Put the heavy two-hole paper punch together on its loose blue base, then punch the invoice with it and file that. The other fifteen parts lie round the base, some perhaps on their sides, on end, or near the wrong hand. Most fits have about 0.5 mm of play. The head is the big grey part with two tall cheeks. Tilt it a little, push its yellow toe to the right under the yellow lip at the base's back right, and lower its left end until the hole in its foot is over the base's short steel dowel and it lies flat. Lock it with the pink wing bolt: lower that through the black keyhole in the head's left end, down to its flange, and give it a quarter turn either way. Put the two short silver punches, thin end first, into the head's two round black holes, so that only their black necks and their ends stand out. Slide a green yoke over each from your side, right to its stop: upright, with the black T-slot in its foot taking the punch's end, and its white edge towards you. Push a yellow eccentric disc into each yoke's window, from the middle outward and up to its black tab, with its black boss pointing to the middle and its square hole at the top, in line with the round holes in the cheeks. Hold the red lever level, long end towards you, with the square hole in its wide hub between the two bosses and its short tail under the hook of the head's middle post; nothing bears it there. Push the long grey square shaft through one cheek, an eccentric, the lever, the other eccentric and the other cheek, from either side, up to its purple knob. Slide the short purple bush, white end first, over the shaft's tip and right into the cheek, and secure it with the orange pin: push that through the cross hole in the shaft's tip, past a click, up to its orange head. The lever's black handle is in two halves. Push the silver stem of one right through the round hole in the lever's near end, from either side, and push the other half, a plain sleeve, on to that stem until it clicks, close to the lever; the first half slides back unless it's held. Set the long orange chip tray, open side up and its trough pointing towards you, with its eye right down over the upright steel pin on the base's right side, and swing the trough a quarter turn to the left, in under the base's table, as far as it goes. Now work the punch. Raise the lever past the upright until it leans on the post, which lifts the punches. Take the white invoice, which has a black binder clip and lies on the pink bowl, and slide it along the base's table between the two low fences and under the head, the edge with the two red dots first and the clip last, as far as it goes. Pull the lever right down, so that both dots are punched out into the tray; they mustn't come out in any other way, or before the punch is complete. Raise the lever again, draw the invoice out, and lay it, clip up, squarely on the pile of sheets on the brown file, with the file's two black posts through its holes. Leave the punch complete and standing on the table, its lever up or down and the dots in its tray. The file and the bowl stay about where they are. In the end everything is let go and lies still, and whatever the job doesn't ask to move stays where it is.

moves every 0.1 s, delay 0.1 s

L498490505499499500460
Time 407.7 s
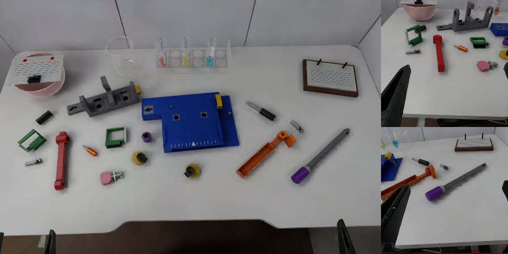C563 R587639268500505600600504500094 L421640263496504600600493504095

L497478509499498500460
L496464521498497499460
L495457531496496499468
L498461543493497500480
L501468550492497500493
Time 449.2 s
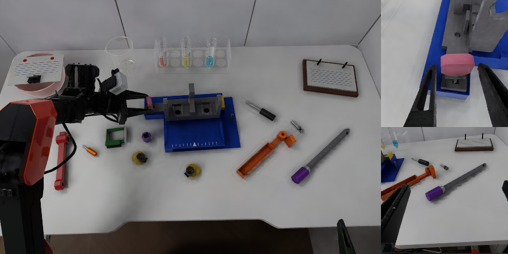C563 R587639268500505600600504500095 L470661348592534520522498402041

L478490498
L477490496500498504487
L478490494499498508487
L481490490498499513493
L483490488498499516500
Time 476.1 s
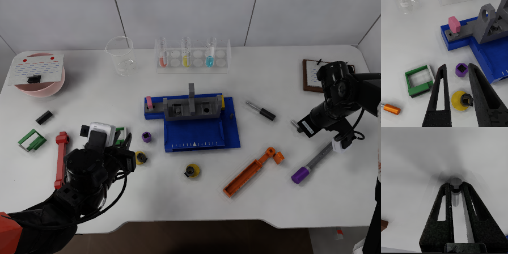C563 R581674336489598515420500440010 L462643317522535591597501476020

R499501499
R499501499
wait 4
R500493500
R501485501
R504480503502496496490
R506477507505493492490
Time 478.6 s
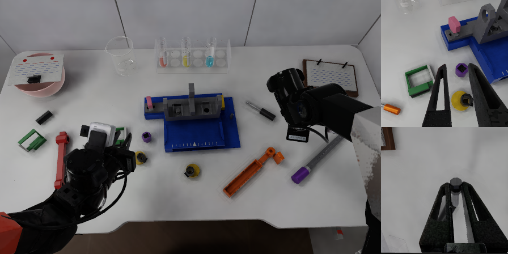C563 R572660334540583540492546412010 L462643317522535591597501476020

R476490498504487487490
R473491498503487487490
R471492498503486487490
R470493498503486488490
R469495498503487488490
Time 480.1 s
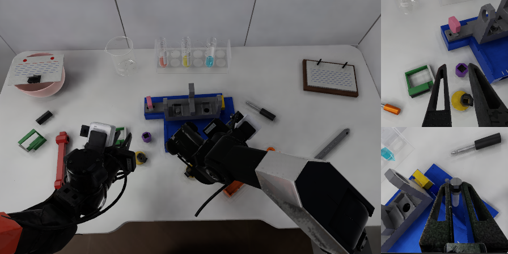C563 R527653331542540581578530445010 L462643317522535591597501476020

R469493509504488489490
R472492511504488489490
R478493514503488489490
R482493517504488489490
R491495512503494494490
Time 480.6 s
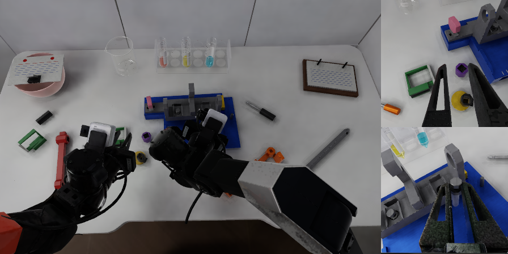C563 R513649336529527592593513466010 L462643317522535591597501476020

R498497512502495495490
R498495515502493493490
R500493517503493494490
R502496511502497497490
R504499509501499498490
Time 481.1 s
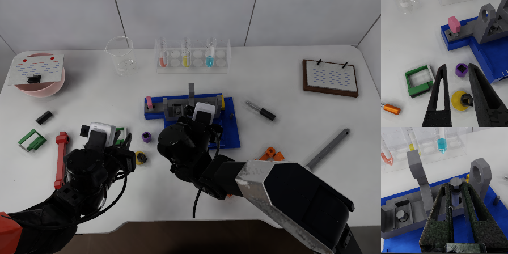C563 R511648341522521595597504477011 L462643317522535591597501476020

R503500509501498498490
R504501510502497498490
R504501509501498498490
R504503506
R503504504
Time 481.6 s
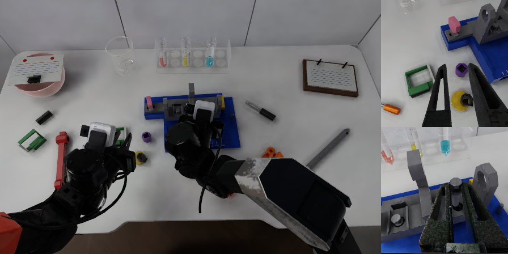C563 R511650343518520596598500481011 L462643317522535591597501476020

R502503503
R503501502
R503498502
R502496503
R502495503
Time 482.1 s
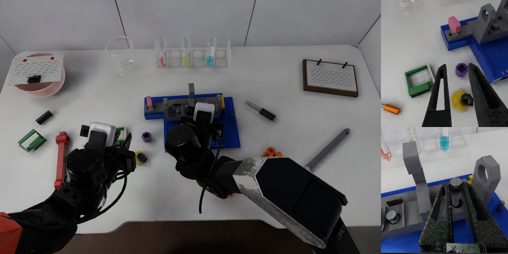C563 R511652343519520596598500481011 L462643317522535591597501476020

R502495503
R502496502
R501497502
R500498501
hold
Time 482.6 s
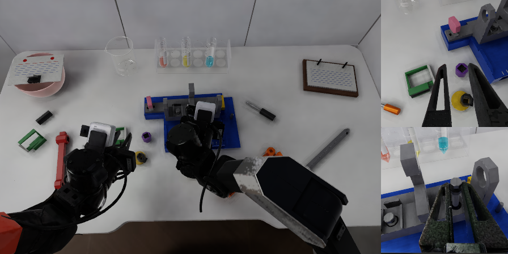C563 R512652344519520596598500481011 L462643317522535591597501476020

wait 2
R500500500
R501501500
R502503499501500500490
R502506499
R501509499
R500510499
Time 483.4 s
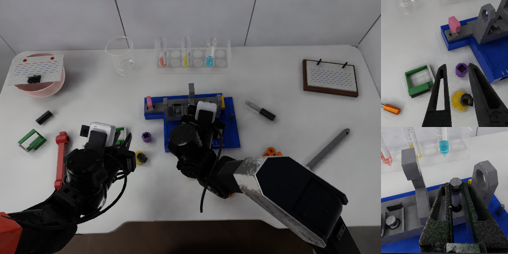C563 R512651344518518597598502481011 L462643317522535591597501476020

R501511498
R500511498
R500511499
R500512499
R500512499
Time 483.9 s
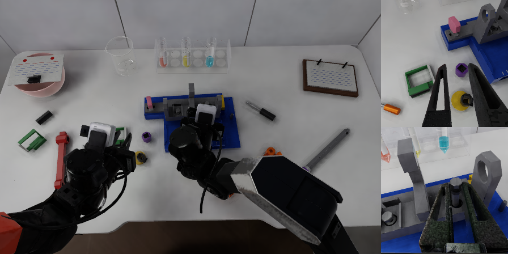C563 R512654344519518597598502481011 L462643317522535591597501476020

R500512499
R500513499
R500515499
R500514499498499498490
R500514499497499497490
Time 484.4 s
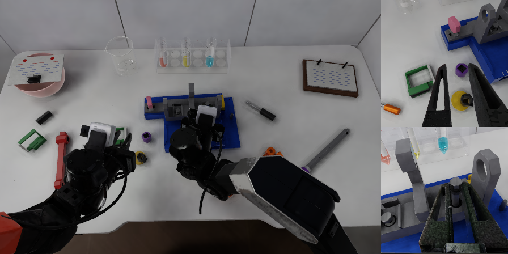C563 R512654344519516597598504480011 L462643317522535591597501476020

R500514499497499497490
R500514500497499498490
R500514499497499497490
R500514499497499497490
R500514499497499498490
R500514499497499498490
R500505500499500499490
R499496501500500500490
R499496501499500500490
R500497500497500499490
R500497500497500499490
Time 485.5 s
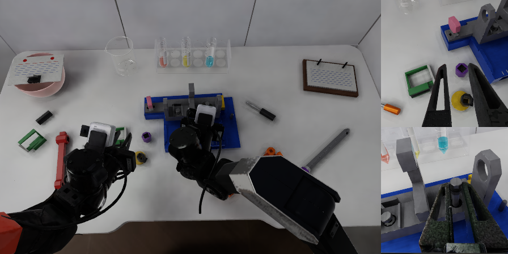C563 R512654344519519596598501480011 L462643317522535591597501476020

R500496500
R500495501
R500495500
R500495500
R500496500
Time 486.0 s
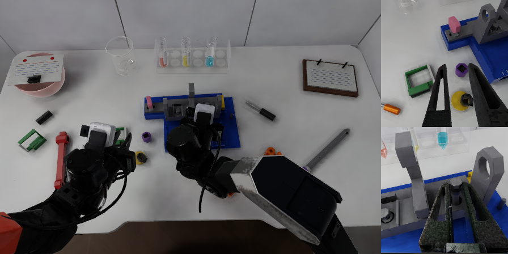C563 R512655344519520596598499480011 L462643317522535591597501476020

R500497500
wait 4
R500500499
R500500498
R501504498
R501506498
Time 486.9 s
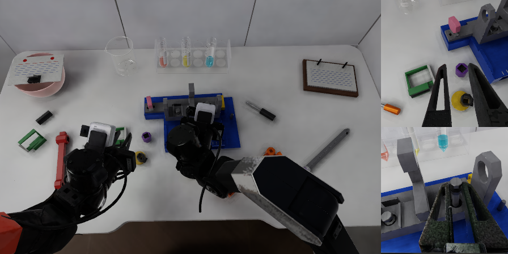C563 R512653344519519596598501480011 L462643317522535591597501476020

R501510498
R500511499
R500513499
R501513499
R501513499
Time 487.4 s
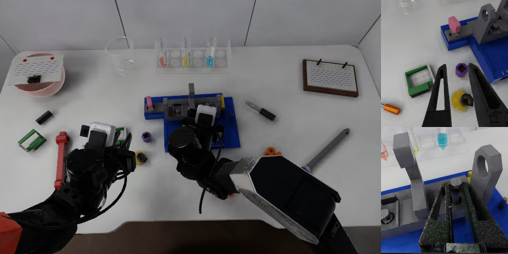C563 R512656344519519596598502480011 L462643317522535591597501476020

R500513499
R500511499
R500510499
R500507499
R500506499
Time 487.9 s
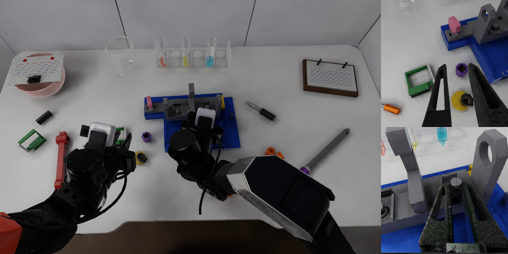C563 R512659344519519596598501480011 L462643317522535591597501476020

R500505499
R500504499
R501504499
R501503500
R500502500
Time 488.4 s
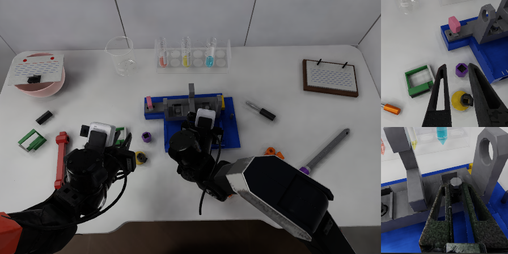C563 R512659344519519596598502480011 L462643317522535591597501476020

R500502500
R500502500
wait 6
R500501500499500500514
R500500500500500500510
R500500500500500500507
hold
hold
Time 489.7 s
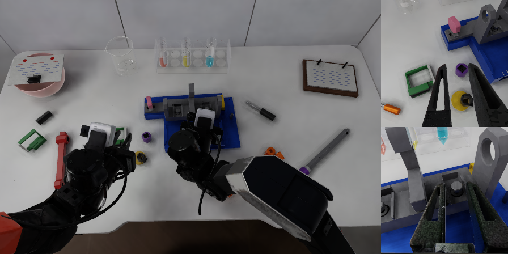C563 R512659344519519596598502480020 L462643317522535591597501476020

hold
R500498496 L490499498500501500506
R499497491 L480498496500502500506
R497496486 L467495494500501500500
R493494484 L460492494501501500500
R491492483 L458491494
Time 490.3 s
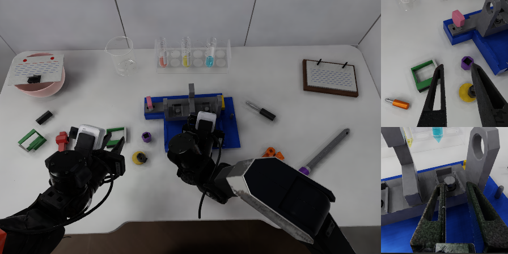C563 R513659340521520596598500478020 L454643314528537589595501470026

R497490485500496502500 L456491495502498499500
R503487487500493503500 L456491494502500499500
R507482489501493503500 L456492494
R513480490500492503500 L453493495502498500500
R518481491499490503500 L454494495501499500500
